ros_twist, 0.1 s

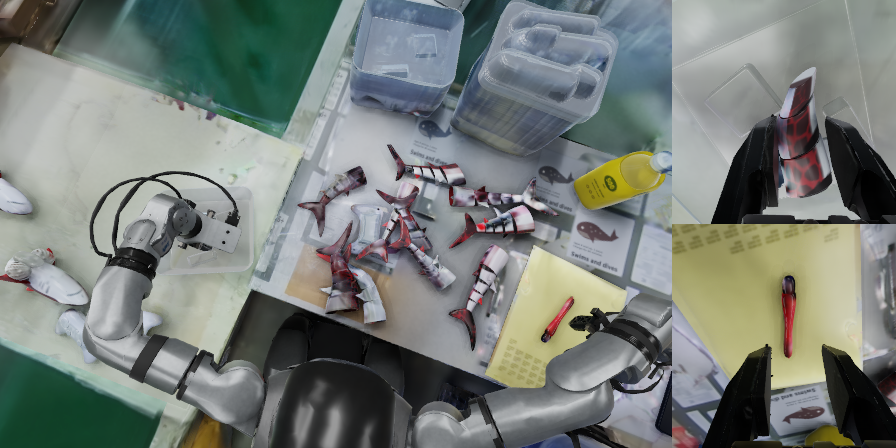R 193 -419 115, 0 1 -100, 48 88 0, 34. L 235 294 48, -3 -17 -99, -99 13 1, 32. Camera 149 39 858, 20 2 -98, 19 -98 2

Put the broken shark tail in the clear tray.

right_twist: {linear: {x: 0.000, y: 0.000, z: 0.000}, angular: {x: 0.00, y: 0.00, z: 0.00}}
right_gripper: {position: 0.034}
left_twist: {linear: {x: -0.001, y: -0.001, z: -0.018}, angular: {x: 0.00, y: 0.00, z: 0.00}}
left_gripper: {position: 0.000}
